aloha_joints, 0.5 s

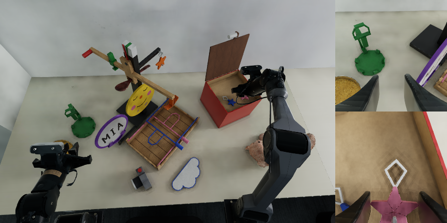R joints -12 114 -96 9 55 -19, 471 -392 169, 36 0 -93, 1 -100 1, 49. L joints 1 32 -32 -1 36 1, 226 296 270, 83 1 -56, 0 -100 -1, 24. Camera -3 4 895, 48 -5 -88, -7 -100 2
[0.012, 0.552, -0.551, -0.026, 0.624, 0.020, 0.24, -0.203, 1.987, -1.676, 0.149, 0.963, -0.337, 0.49]

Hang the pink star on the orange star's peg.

[0.012, 0.552, -0.551, -0.026, 0.624, 0.020, 0.24, 0.025, 1.677, -1.310, 0.033, 0.512, -0.102, 0.38]
